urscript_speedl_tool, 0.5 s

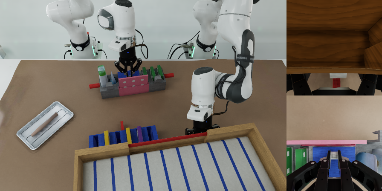R -68 738 682, 3 96 -26, -98 -2 -18, 18. L 256 822 338, 8 83 -56, -99 -1 -17, 80. Camera 860, 0 80 60, 100 0 0

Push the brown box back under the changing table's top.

speedl(in_tool([-0.001, -0.001, 0.000, 0.00, 0.00, 0.00]), a=5) # right
rq_move(255) # right
speedl(in_tool([0.000, -0.001, 0.000, 0.00, 0.00, 0.00]), a=5) # left
rq_move(23) # left
